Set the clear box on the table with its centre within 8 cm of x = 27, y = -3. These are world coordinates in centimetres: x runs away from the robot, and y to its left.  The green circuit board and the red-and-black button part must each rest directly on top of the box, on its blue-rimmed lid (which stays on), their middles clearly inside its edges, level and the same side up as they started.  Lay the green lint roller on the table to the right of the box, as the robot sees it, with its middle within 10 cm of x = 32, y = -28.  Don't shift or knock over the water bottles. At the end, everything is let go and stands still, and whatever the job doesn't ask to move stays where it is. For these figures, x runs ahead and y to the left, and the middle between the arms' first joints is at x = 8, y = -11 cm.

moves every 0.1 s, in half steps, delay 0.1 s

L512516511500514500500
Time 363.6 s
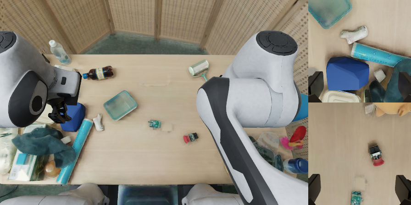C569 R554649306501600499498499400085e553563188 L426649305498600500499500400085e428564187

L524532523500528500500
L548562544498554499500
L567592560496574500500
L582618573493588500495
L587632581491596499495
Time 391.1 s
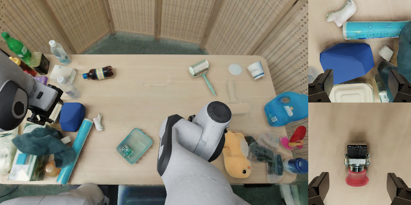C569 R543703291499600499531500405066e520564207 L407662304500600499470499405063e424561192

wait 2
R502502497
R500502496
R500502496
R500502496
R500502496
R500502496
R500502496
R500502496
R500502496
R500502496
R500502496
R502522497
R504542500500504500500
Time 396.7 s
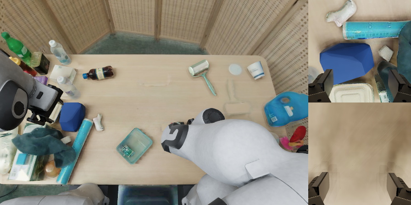C569 R545717291500600500530500405066e538558237 L407662304500600499470499405063e424561192

R499480502
R499462502
R499428509
R501396522506498494500
R478400550507506492500
R459416571508516491500
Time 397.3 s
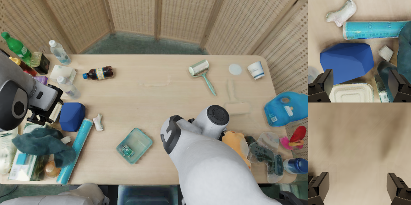C569 R543710290496600497529498404066e527560223 L407662304500600499470499405063e424561192

R441452579505526491500
R431486576500530496500
R443508559497526498500
R459514548493522500500
R477516533494516503500
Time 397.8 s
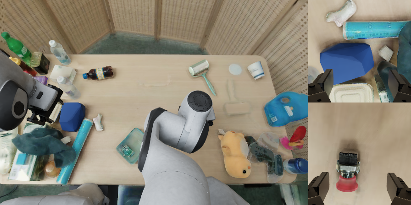C569 R531701302502600503519503402066e514566209 L407662304500600499470499405063e424561192

R488514521493510505500
R496512511493508505500e526480552
R499512506494506503500e525482545
R499512506494504503500
R497512505494504503500
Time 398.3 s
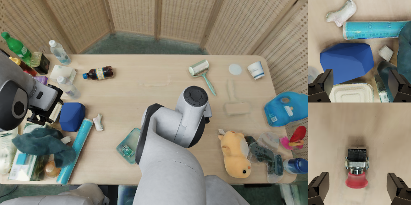C569 R530701305501600503515502401066e513566213 L407662304500600499470499405063e424561192

R497510505494504503500
R494510503
R493508500
R493508496
R496506495
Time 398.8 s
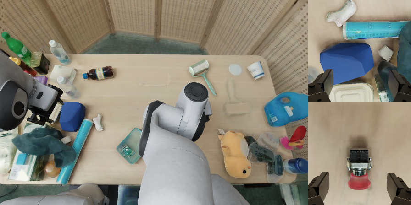C569 R529702306500600500512500401066e515564218 L407662304500600499470499405063e424561192

R500502496
R504500498
R506498497
R506498497
R506498497
R506498497
R506498497
R506498497
R506498497
R505498499
R505498499
R504496500
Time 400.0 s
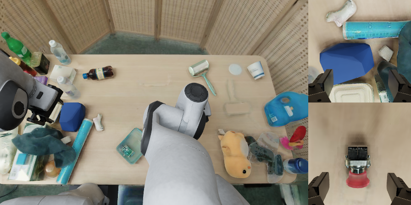C569 R529703305499600499512499401066e517564219 L407662304500600499470499405063e424561192

R503498499
hold
hold
hold
hold
